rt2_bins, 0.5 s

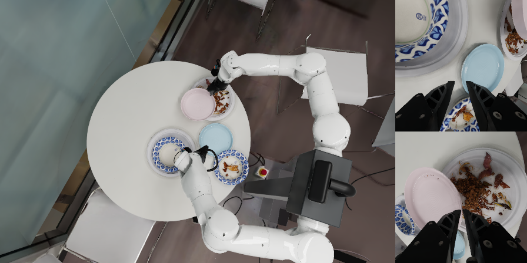R 471 -360 99, 23 27 -93, -61 -71 -36, 2. L 428 -42 69, -13 -33 -93, -33 -88 36, 22. Camera 396 123 1346, 7 -21 -98, -95 -31 0

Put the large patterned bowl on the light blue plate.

0 128 128 128 128 128 128 255 97 172 137 92 134 155 177
